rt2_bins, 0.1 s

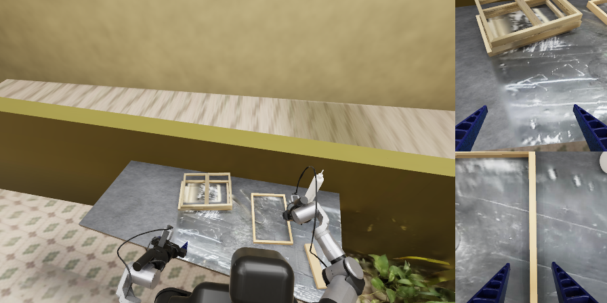R 557 -272 83, 46 4 -89, 7 -100 0, 51. L 345 313 154, 80 -22 -56, -28 -96 -1, 103. Camera -114 60 1245, 70 4 -71, 9 -100 3

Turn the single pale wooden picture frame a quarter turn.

0 131 128 124 128 127 128 153 128 128 128 128 128 128 0
